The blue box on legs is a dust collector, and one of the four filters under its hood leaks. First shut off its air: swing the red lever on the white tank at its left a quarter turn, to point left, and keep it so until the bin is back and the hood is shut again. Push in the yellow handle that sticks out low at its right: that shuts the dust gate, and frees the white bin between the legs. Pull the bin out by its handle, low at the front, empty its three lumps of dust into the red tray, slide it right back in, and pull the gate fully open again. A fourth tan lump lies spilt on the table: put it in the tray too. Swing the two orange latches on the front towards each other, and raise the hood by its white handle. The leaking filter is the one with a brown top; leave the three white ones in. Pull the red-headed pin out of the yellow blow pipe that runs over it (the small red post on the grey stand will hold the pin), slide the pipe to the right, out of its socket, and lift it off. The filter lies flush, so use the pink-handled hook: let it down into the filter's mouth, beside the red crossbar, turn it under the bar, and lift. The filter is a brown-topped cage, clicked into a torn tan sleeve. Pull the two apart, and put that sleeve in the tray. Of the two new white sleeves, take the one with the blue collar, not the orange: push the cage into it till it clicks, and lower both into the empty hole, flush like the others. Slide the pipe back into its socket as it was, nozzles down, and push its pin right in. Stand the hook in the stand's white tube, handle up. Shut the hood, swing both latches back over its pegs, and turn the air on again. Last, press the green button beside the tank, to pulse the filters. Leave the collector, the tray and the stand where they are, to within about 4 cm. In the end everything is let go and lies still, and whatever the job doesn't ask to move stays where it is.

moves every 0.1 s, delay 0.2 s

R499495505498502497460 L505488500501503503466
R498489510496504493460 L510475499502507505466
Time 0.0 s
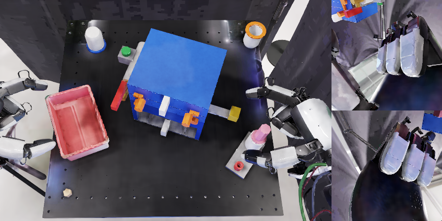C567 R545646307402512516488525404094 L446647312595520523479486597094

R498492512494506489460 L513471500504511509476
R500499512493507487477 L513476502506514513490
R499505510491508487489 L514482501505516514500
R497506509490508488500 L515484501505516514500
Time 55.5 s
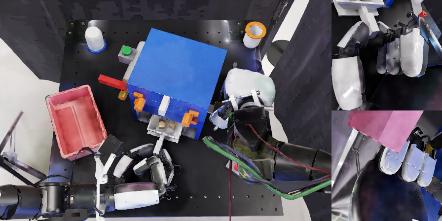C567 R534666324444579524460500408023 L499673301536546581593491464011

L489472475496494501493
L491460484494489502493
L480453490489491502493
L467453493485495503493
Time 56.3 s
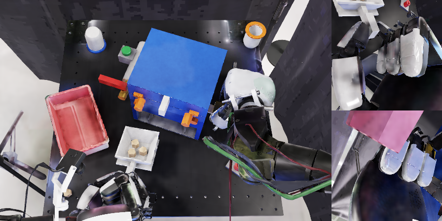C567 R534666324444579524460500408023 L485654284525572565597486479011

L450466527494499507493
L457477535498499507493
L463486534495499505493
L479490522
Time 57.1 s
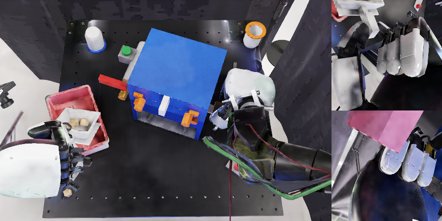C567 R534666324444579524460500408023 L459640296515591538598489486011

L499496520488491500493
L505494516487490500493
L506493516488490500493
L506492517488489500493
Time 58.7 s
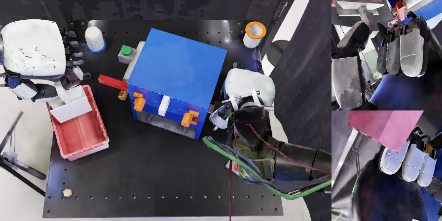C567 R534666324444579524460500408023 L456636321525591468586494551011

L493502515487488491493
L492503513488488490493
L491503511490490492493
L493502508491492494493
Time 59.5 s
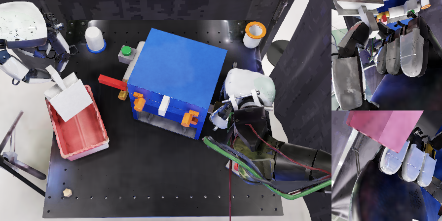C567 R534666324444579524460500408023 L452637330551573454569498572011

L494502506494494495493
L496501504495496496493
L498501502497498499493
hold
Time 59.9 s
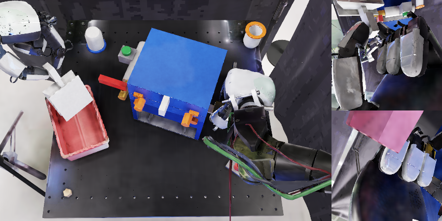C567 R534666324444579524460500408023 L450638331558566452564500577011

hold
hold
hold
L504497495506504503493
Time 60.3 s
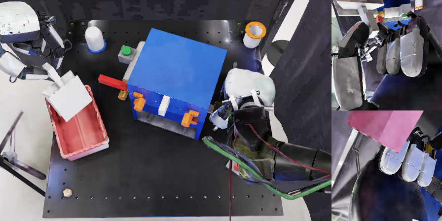C567 R534666324444579524460500408023 L449638332559565452563501578011

L508495491512509507493
L512493487513512509493
L511492487513512509493
L508494488514512510493
L507494487514512510493
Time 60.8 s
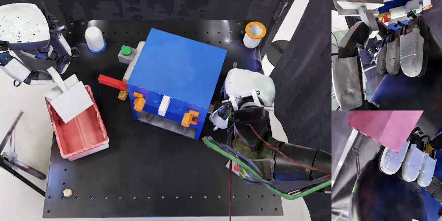C567 R534666324444579524460500408023 L453638328546576454572498569011

L506495486514512509493
L505495485515512507493
L503496485515512506493
L502497485515511505493
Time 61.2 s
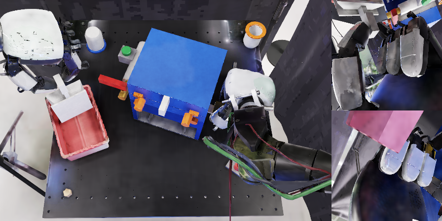C567 R534666324444579524460500408023 L456636323529589463583496556011

L501498484515511505493
L500498483515511505493
L499498483515511506493
L498499483515512506493
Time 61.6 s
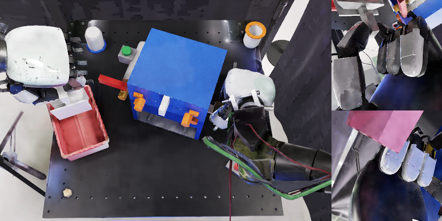C567 R534666324444579524460500408023 L458635318517596479592493539011

L497501484516512504493
L496502485515511502493
L495503485514510500493
L493505485514510500493
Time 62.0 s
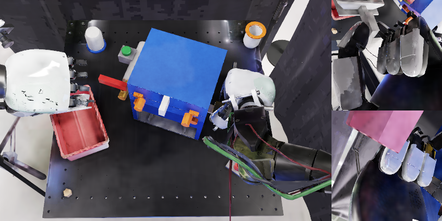C567 R534666324444579524460500408023 L458635313509600499597491521011

L493505485513510500493
L493505486513510500493
L494505486514510500493
L495505485513510500493
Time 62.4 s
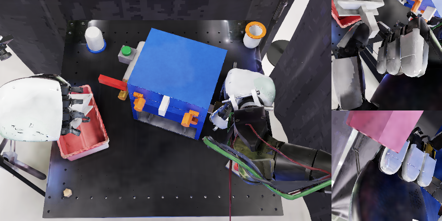C567 R534666324444579524460500408023 L457636309511597520599489502011

L502505476513507500493
L510504468514504499493
L517504463511501498493
L520504463508500498493
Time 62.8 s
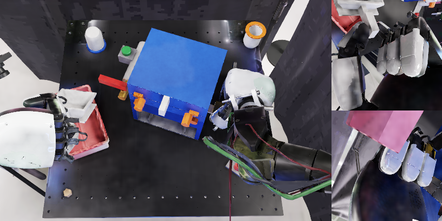C567 R534666324444579524460500408023 L458637303516590541598490486011

L520504468507499498493
L524510474507500498493
L527517479507500498493
L531521480507500498493
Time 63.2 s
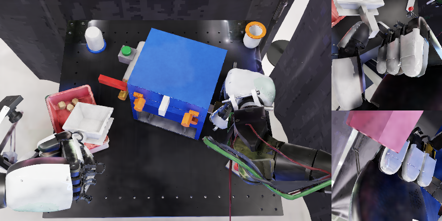C567 R534666324444579524460500408023 L466637292520580556598489481011

L523517483
L524520489502501497493
L526522498509502497493
L529529497507501496493
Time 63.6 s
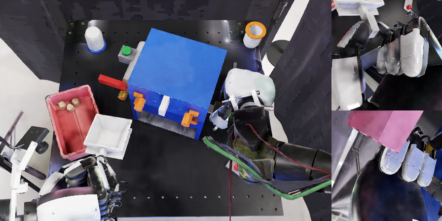C567 R534666324444579524460500408023 L475643286521573565597490480011

L531532495506502496493
L533531497508502496493
L532529497508502496493
L528530497506504495493
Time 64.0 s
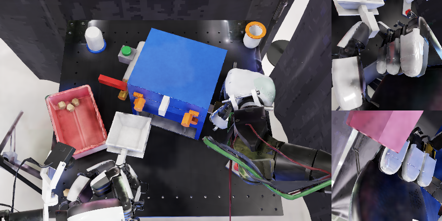C567 R534666324444579524460500408023 L484652288523561576597491477011

L521528497505505496493
L516524499506505497493
L512516498504504497493
L509512498503504498493
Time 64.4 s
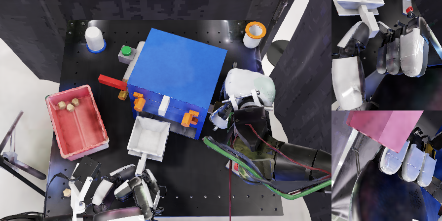C567 R534666324444579524460500408023 L492662288528553580596491473011

L505510499503504498493
L503510500503504499493
L502508500502503499493
L502506500502503499493
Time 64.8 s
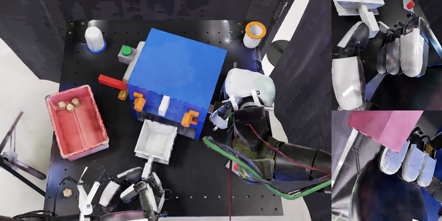C567 R534666324444579524460500408023 L495668288532550580594490468011

L502506499502503499493
L502506499503503499493
L502505499502503499493
L502502499
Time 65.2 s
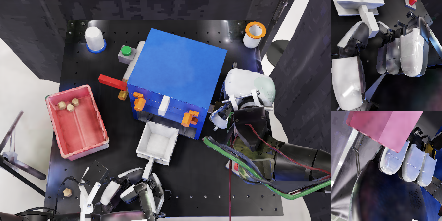C567 R534666324444579524460500408023 L495671289535548580593490465011

hold
L501498499
L501498499
hold
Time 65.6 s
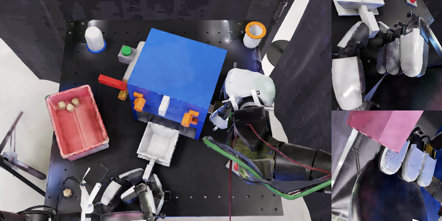C567 R534666324444579524460500408023 L495672289536548580593490464011

hold
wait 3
L500500503
L500499506501501500493
L500498508
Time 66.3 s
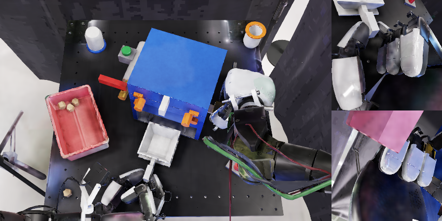C567 R534666324444579524460500408023 L495672289537547580592490463011

L500498507
L502497507
L504499507
L504500507
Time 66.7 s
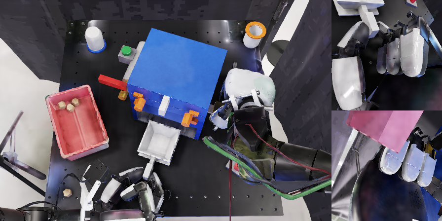C567 R534666324444579524460500408023 L495672290538547580592490462011

L503499508
L504499507
L504499507
L504500508
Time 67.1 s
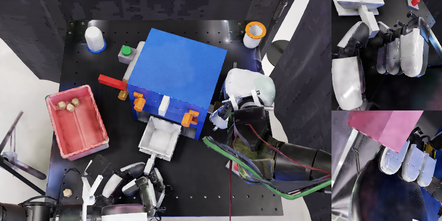C567 R534666324444579524460500408023 L496673292538547580592490462011

L504500508
L504499508
L504499507
L503499508
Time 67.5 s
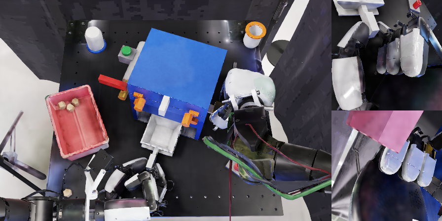C567 R534666324444579524460500408023 L497673295538547580592490462011

L503500507
L504500508
L504500508
L504499508
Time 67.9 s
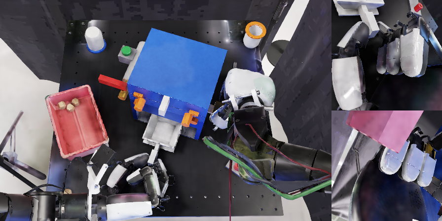C567 R534666324444579524460500408023 L497673297538547580592490462011

L503499508
L504500508
L503500508
L504500508
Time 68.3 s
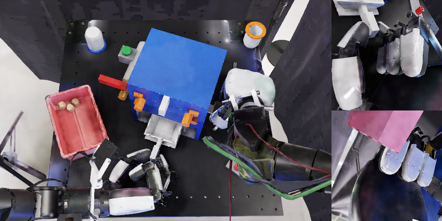C567 R534666324444579524460500408023 L498673300538547580592490462011

L503500508
L503500507
L503500507
L504500508
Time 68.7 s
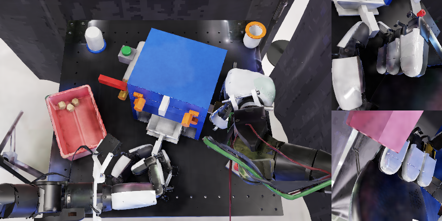C567 R534666324444579524460500408023 L499673302538547580592490462011

L503500508
L503500508
L503500508
L503499508
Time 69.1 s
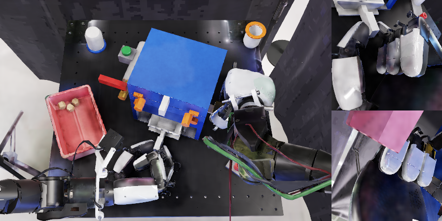C567 R534666324444579524460500408023 L500673305538547580592490462011

L503499508
L503500508
L504500508
L504500508
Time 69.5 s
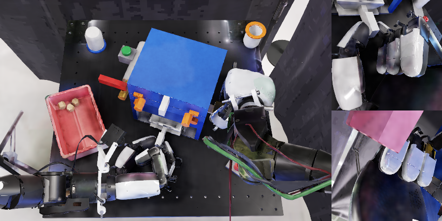C567 R534666324444579524460500408023 L501673308538547580592490462011

L504499508
L503499508
L503500508
L503500509
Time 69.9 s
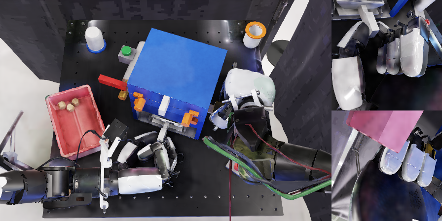C567 R534666324444579524460500408023 L502673310538547580592490462011

L503500508
L503499508
L503499508
L503499508
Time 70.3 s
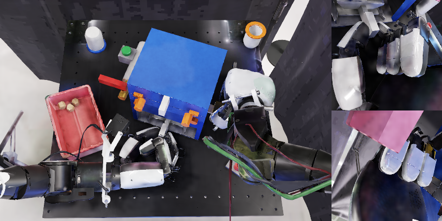C567 R534666324444579524460500408023 L503673312538546580592491462011

L504500508
L503500508
L503500508
L502499506
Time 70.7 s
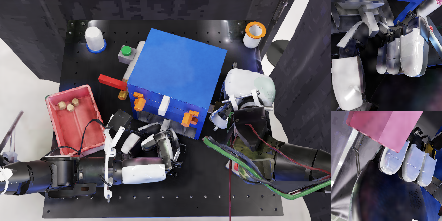C567 R534666324444579524460500408023 L504673315538546580592491462011

L500500500
L500500500500500500493
hold
hold
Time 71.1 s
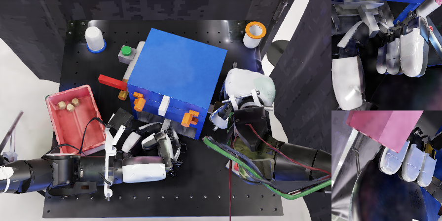C567 R534666324444579524460500408023 L504673315539546580591491461011

hold
hold
L500500501500500500528
L500500501500500500528
L500500501500500500522
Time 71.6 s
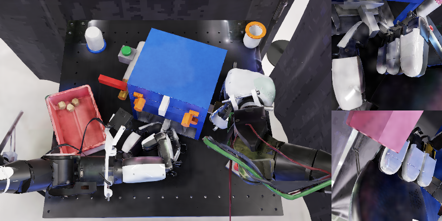C567 R534666324444579524460500408023 L504674315539546580591491460011

L500500500500500500514
L500500500500500500509
L500500500500500500507
L500500500500500500505
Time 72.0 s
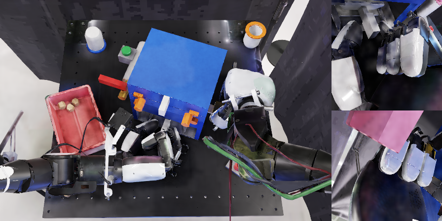C567 R534666324444579524460500408023 L504674315539546580591491461028

L500500500500500500505
L500500500500500500505
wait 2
L496492490
L491483480
L486480475497497499500
L481483477494494499500
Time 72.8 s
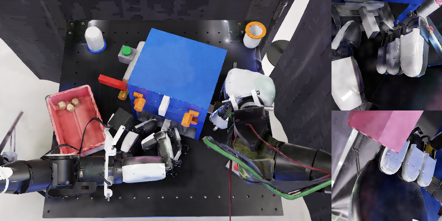C567 R534666324444579524460500408023 L504672314539545580592491461030

R508500498 L479492483489490498500
R516500495 L479496488486488496500
R524501492 L479499490485487495500
R528500490 L479500490485487495500
